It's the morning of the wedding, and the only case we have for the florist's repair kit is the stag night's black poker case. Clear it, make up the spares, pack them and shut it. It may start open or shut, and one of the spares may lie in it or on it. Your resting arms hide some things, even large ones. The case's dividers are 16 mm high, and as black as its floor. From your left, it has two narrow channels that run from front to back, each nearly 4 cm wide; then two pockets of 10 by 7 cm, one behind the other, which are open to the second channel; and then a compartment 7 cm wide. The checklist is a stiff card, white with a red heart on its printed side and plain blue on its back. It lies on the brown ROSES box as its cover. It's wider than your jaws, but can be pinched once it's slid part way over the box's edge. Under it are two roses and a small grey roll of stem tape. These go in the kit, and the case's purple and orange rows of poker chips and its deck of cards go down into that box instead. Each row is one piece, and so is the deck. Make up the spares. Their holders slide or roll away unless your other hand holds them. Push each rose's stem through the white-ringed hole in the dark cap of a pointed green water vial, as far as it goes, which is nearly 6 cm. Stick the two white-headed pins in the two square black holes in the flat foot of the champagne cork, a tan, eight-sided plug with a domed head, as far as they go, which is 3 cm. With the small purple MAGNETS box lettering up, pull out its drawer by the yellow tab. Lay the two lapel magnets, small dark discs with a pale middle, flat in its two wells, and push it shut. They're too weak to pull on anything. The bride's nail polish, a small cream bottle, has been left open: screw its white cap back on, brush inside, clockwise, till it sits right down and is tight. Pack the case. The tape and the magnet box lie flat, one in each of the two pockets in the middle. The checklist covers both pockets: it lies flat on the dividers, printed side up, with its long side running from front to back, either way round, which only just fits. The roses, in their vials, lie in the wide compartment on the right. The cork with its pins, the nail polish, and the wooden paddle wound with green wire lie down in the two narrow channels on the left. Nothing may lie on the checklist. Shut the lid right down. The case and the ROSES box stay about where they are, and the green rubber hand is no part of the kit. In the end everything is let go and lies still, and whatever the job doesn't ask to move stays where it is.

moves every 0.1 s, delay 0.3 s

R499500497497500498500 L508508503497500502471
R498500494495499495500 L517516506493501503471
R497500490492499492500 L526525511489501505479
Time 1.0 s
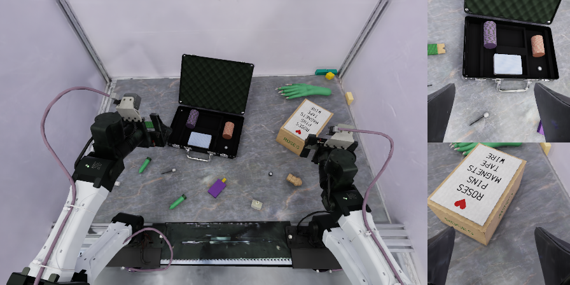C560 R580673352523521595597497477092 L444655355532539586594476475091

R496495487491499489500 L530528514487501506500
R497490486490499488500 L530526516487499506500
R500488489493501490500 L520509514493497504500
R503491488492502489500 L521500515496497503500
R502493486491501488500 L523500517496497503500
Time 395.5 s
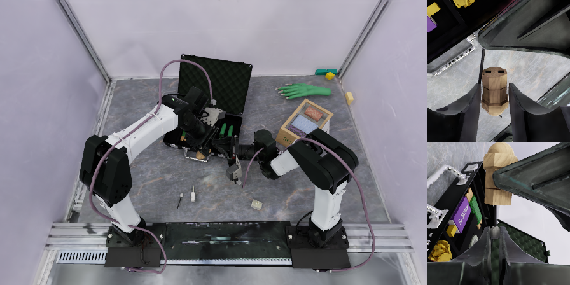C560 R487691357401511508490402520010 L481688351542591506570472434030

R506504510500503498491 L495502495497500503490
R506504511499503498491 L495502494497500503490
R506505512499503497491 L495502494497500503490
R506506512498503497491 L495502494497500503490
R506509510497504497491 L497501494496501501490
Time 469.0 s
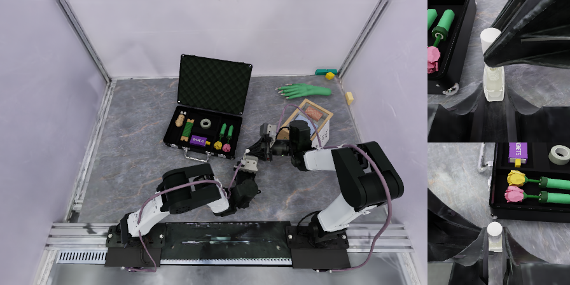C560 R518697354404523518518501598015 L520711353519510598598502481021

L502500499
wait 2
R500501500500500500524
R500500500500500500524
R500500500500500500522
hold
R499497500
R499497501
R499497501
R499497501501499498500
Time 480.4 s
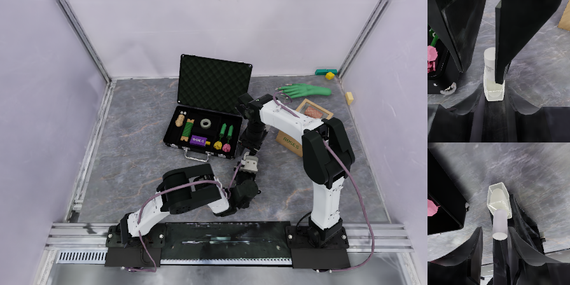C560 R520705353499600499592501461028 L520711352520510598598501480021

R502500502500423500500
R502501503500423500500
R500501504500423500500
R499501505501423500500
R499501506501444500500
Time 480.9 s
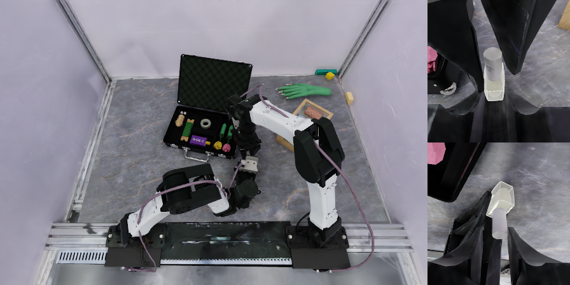C560 R520705352499600498588501547028 L520711352520510598598501480021

R499501506501464500500
R500501505500482500500
R500501504500490500500
R499501502500495500500
R499501502500497500500
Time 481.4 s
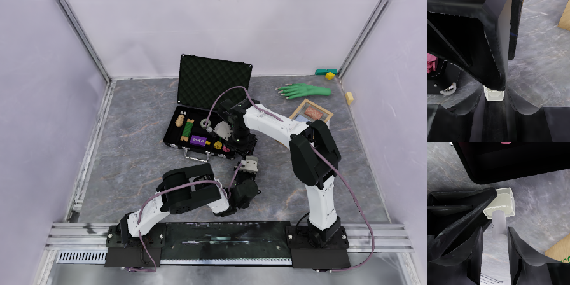C560 R520705352500600498544502590028 L520711352520510598598501480021

R499501502
hold
hold
hold
hold
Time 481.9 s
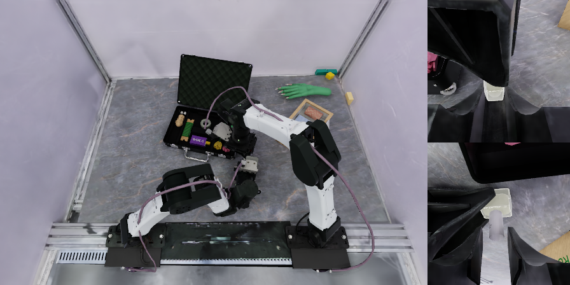C560 R520705353500600498539502592028 L520711352520510598598501480021

hold
hold
R499499501
R499498501
hold
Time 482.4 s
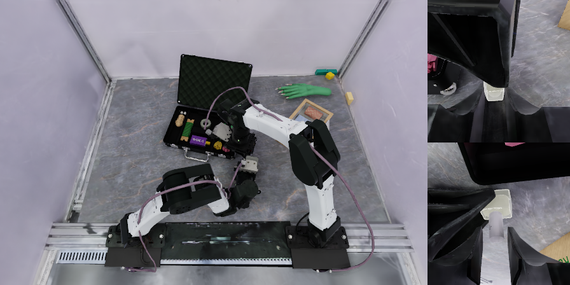C560 R520705353500600498539502592028 L520711352520510598598502480021

hold
hold
hold
hold
R501500499500500500472
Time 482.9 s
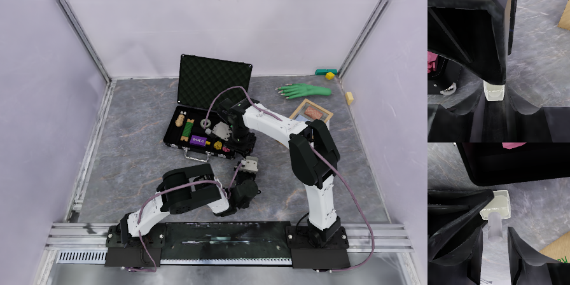C560 R520705353500600498539502592028 L520711352520510598598502480021

R500500499500500500472
R501500499500500500483
R501500499500500500486
R500500499500500500486
R501500499500500500486
hold
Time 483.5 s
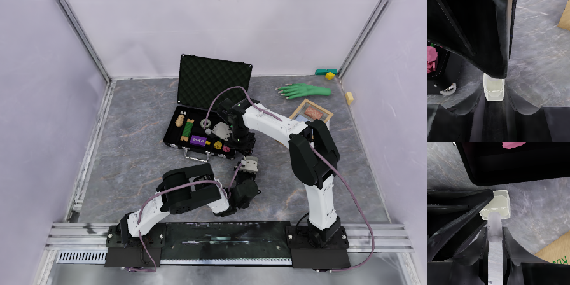C560 R520705353500600498539502592015 L520711352520510598598502480021

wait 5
R501500499500516499490
R501501499500532499490
R500501499500546499490
R499500498499555500490
R500500500500500500490
R500500500500500500490
R500500501500493500490
hold
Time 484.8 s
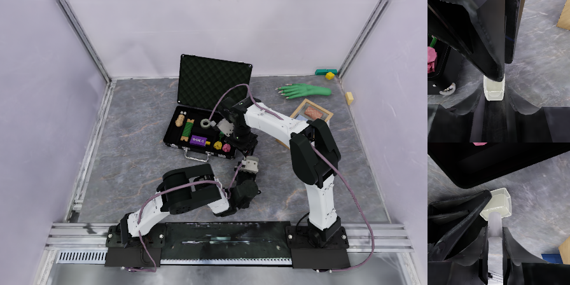C560 R520705353500600500567500574015 L521711352521510597598502479021

hold
R501500501500499500522
R501500501500499500522
R501500501500499500520
hold
hold
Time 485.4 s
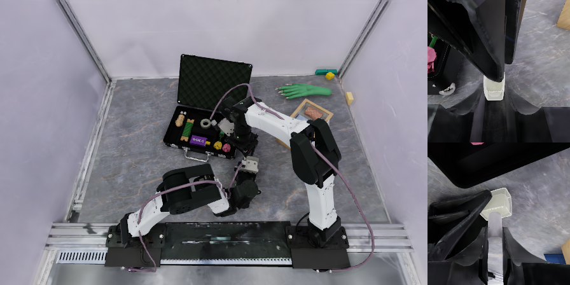C560 R520705353500600499564500577034 L521711352521510597598502479021

hold
hold
R500496500
R500491500
R501481507
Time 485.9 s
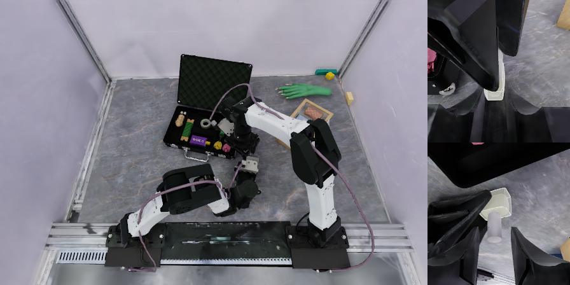C560 R520705353500600499563500578036 L521711352521510597598502479021

R501470514
R501467520
R503474521
R507490511497500498500
R506501503496500496500
R504504498496499497500
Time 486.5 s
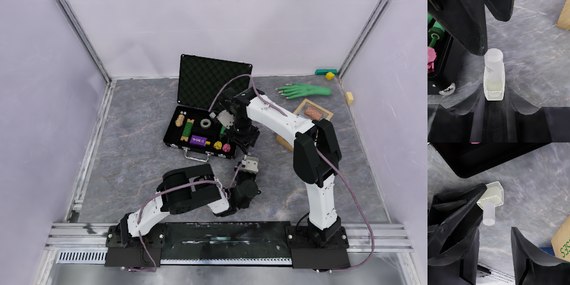C560 R519694358497600503563499578036 L521711352521510597598502479021

R501502500
R500501502
R499501503
R499501503
R499501502
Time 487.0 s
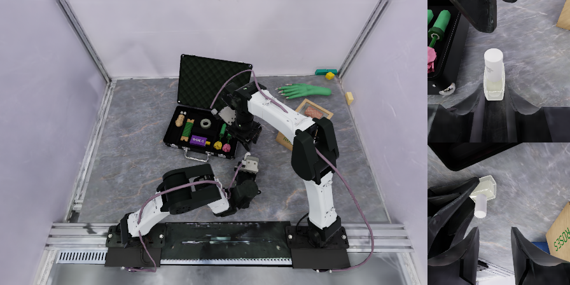C560 R521694358500600500562500578036 L521711352521510597598502479021

hold
hold
hold
R507495502502503501500
R514491502503505502500
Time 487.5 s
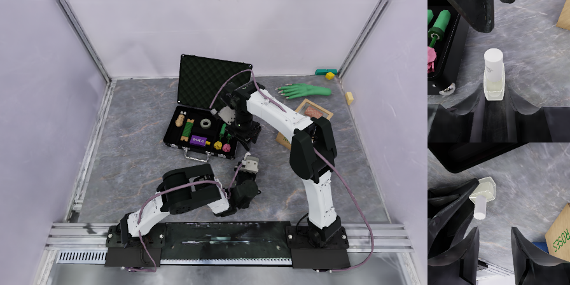C560 R521695359500600499562500578036 L521711352521510597598502479021

R526483504505509504500 L500495500
R536476503507511505500 L500490500
R534469503509511507500 L500487500
R527468504511510507500 L496473502498500499490
R520474503510508507500 L492461504496500499490
R512486500506505505500 L483452507492500499490
R505493499503503503500 L478443512489499496490
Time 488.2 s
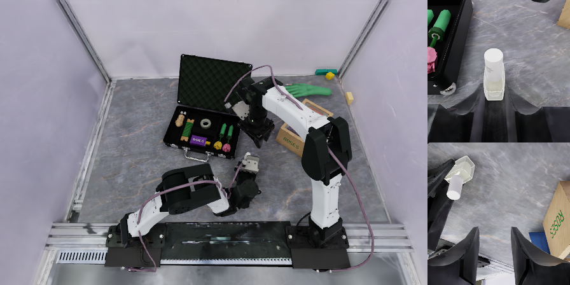C560 R534689361498600503572499570036 L520711352520512597598505479021

R500496499503501502500 L478443514488499493490
R499497498503501502500 L476448514486499494490
R498497498503501502500 L475457511484500496490
R498497498503501502500 L477460510483501497490
R498495499503500502500 L478453513483501496490
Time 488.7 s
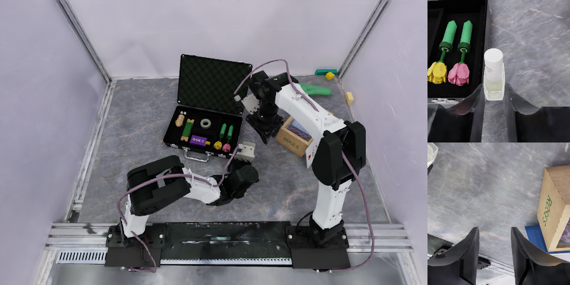C560 R537686361496600507574498567036 L511698356518527594598508479021

R499494500503501502500 L479447515483501494490
R499495501 L482449514486501493490
L478457514485501494490
R499502499 L475466514483501495490
R499503499 L482471512487501494490
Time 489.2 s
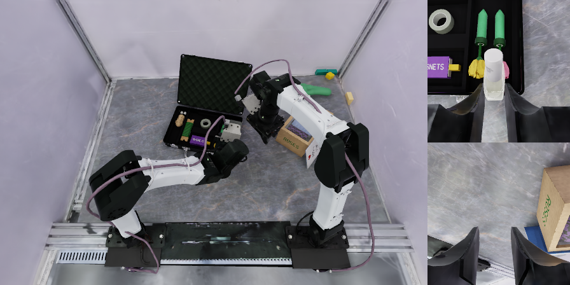C560 R537685361495599510574497567036 L497690360513553584597510479021

R500503499 L480470514487501494490
R500502500 L480470515487502494490
R500502500 L488468515491503493490
R499502499 L483469521490503494490
R499502499 L479477520488504497490
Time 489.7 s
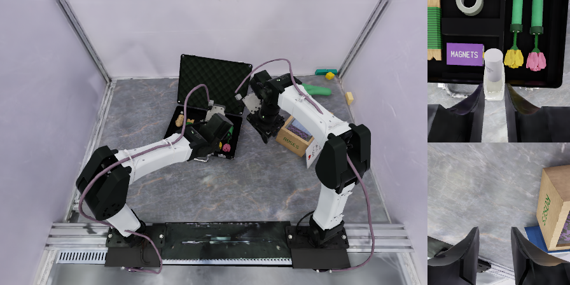C560 R537685361495599510574497567036 L483690362507575566598508479021

R500502500 L486480518491505497490
R500502500 L481484520489505499490
L477487520487505500490
L485485520491505498490
L480492522490505499490
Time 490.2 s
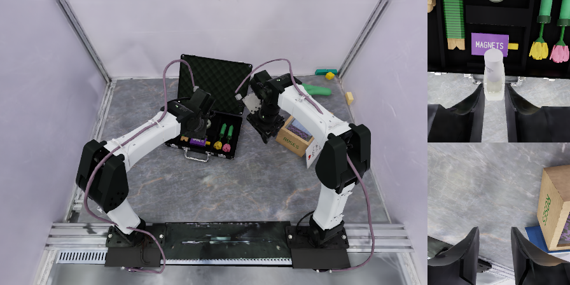C560 R537685361495599510575497566036 L471687367505588548598504482021

L477498519487505500490
L486496519491506499490
L482501521490505499490
L479502518489505500490
L483498520493505499490
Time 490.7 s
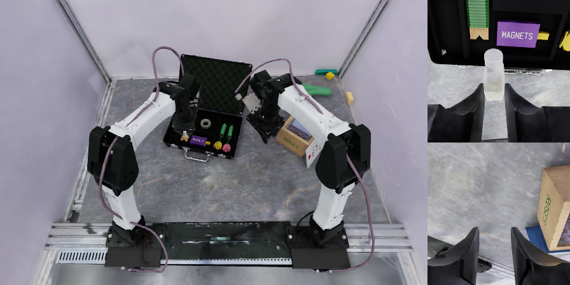C560 R537685361494599510575497566036 L461689372502597524598503481021

L483499520494505499490
L484498516494505499490
L487496517495505499490
L490496518497505499490
L491497515499504499490
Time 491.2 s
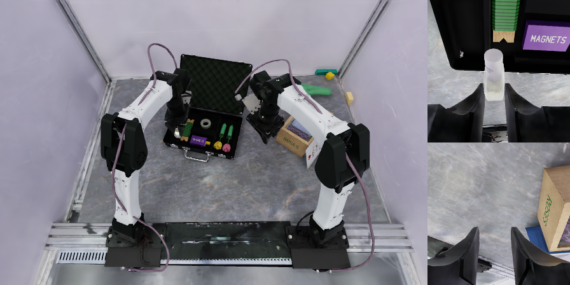C560 R537685361495599509575498566036 L452694374499600504598502480021

L495494512501504498490
L496492513503503498490
L497492515503503498490
L496494517503503498490
L495496517503503498490
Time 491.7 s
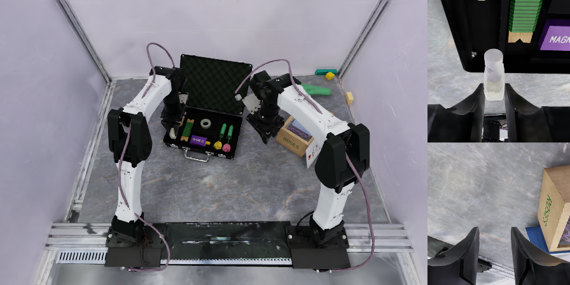C560 R537685361495599509575498566036 L448697375497600493598502478021

L494497515502503498490
L496494514504503498490
L499492515506503497490
L501491513507502497490
L503491514507502497490
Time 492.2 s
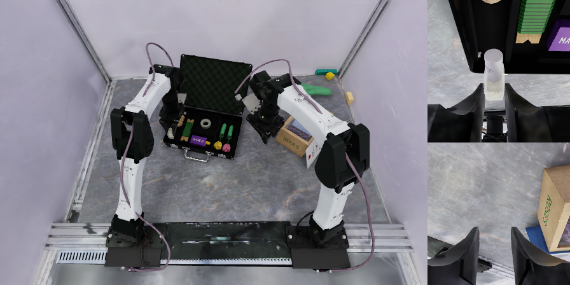C560 R537685361495599509575498566036 L445698377496599487598501478021

L503491515508502497490
L503491515508502497490
L502493514507502497490
L502495512506501498490
L502496510505501498490
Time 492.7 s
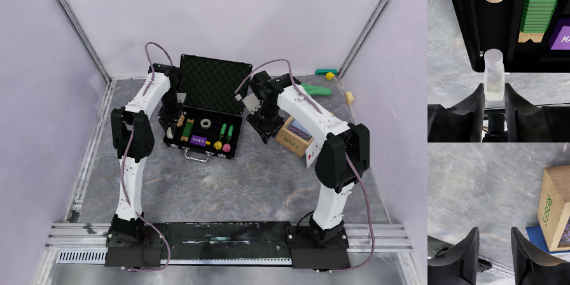C560 R537685361495599509575498566036 L445697377496599488597501477021

L501498507504500499490
L501499503
hold
hold
L500499498
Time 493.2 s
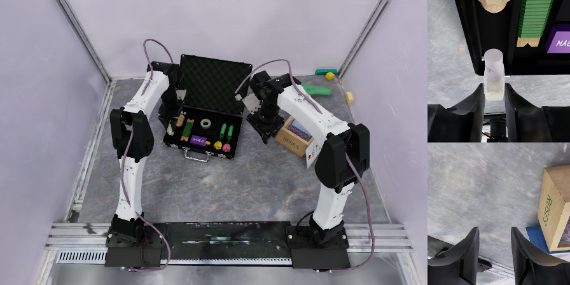C560 R537685361495599509575498566036 L445696380498600492597500476021

L499499497
L499498497
L499498497
L499498497
L500499498
L500498499
L500497500
L500497500
L500498501
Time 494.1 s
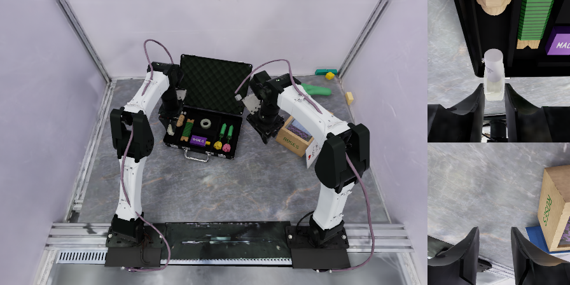C560 R537685361495599509575498566036 L445697380498600492597500476021

hold
hold
hold
hold
R504500495502502500500 L499503498
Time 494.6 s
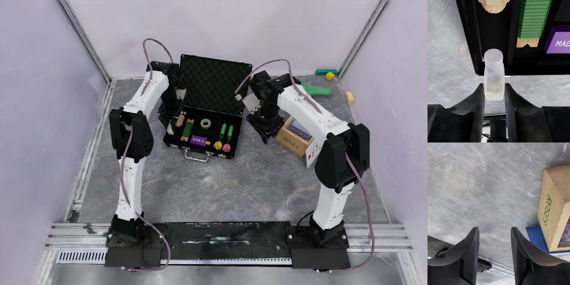C560 R537685361495599509575498566036 L445696380498600493597500476021

R507500490505504500500 L498504495
R516500478511509499500 L498513495
R522497468517514498500 L499518498
R526491466523518498500 L500525502
R524489470526520498500 L501530504
R515494485521516499500 L501522505
R516500487520517498500 L501516506503499499490
R518503485520518497500 L501512506503499499490
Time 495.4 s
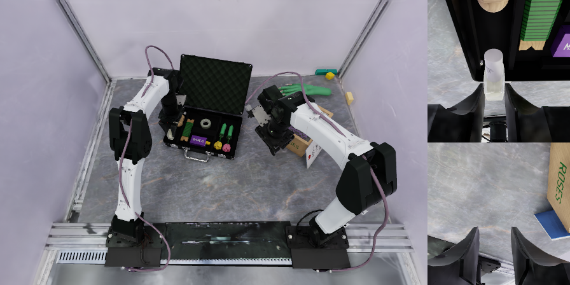C560 R545685347499597523582488556036 L445703377498600491597500476021

R523505482522520496500 L500509504
R524498485525522497500 L500506502
R522495495527523498500 L500502502
R522499499526524497500
R522501499525524496500
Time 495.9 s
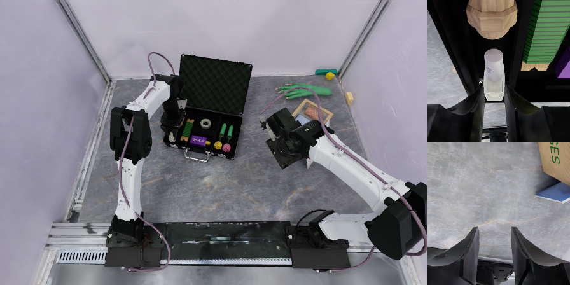C560 R552685337507591542590476537036 L445708378498600492597500476021

R523500499526525496500
R524498499527525496500
R525497499528525497500
R524500503528525496500
R523503507528525496500
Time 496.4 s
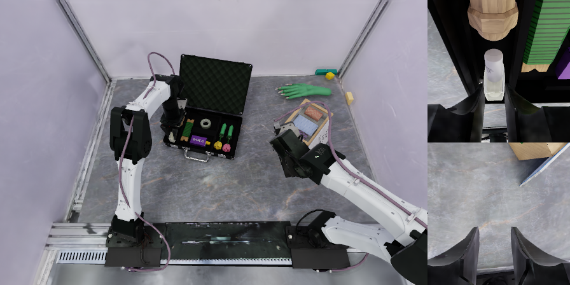C560 R558684334522577560594466509036 L445708378498600493597500476020

R520508514528525496500
R518511520529525496500
R515513523529524496500
R512511523528522496500
R509506519525517497500
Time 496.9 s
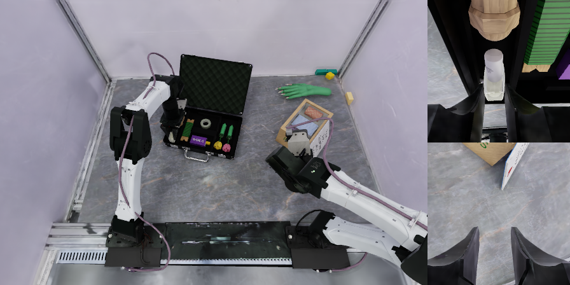C560 R564687335541560569590464477036 L445708378498600492597500476020

R509503517524514498500
R510501514522512498500
R510502511519511497500
R510502510517511496500
R511501508515509496500
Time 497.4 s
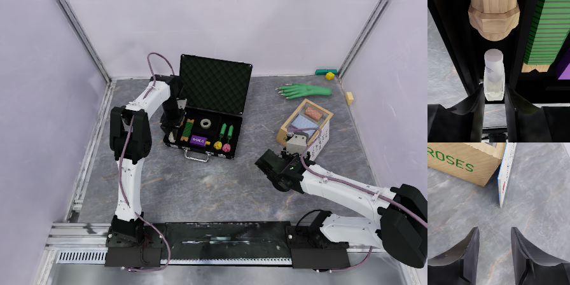C560 R566692341556544570583469454036 L445708378498600492597500477020

R511500507515509496500
R510498508515508496500
R511499506513508496500
R510496505511506496500
R508493504510504497500
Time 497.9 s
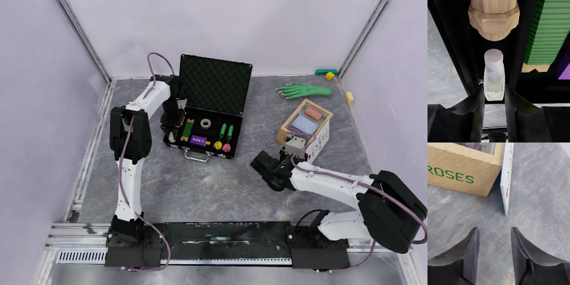C560 R566695343562536569578474443036 L445708378498600492597500477020

R507491503509503497500
R507492503507502496500
R507492503506502496500
R506493502505501495500
R505495501504501496500
